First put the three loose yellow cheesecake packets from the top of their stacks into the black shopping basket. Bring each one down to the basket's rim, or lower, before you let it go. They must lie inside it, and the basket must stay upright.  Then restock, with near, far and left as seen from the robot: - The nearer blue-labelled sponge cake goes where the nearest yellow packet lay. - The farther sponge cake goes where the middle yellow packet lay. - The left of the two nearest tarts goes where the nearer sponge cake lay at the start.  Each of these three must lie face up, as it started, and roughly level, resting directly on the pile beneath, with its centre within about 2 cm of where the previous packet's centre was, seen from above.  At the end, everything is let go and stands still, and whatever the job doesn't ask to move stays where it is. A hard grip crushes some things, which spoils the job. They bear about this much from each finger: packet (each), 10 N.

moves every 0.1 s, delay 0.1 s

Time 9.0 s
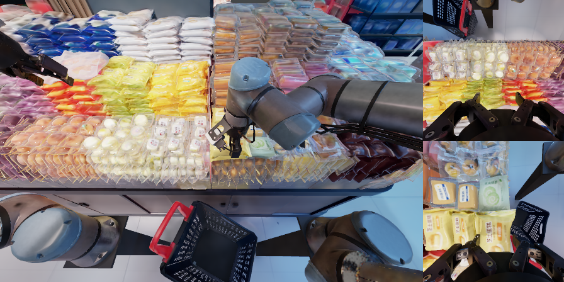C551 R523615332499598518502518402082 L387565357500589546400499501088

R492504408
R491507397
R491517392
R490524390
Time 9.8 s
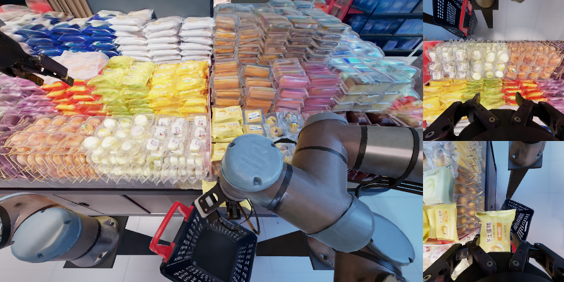C551 R517623286499598517502517402082 L387565357500589546400499501088

R495590430497500500500
R496598441496500500500
R497606455495500499500
R498610465495500499500
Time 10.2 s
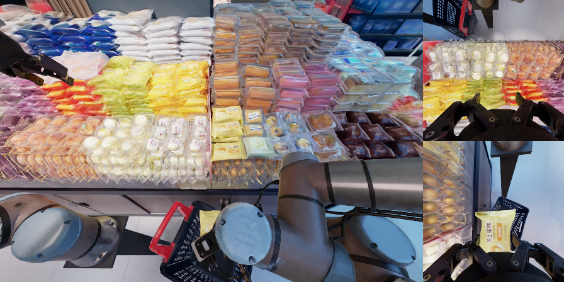C551 R514644268499599516502516401082 L387565357500589546400499501088

R500613476496500499500
R501615483496500500500
R502616488496500500500
R502616491496500500500
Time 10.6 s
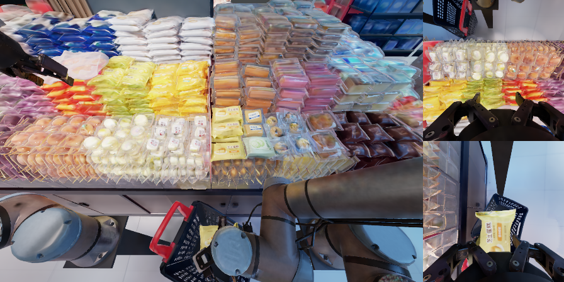C551 R513671262499599512502512401082 L387565357500589546400499501088

R502617492497500500500
R502617493497500500500
R502617494497500500500
R501617495497500500500
